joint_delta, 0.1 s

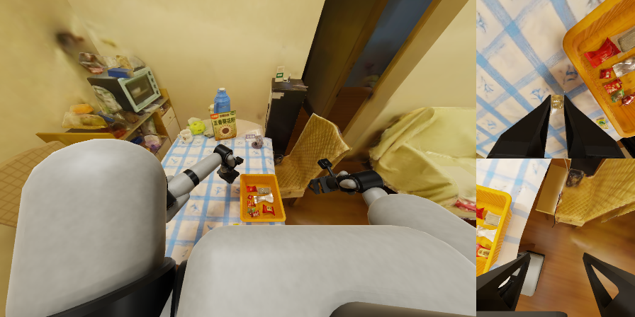R joints 26 44 24 -135 23 70 -24, 429 -331 148, 48 13 -87, 26 -97 0, 89. L joints -22 23 -39 -93 28 77 -4, 486 103 96, 12 -10 -99, -61 -79 1, 20. Torso joints 707. Base. Camera 66 61 711, 69 0 -72, 0 -100 0

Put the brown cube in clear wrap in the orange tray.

L475440459511493522503496 B500500500
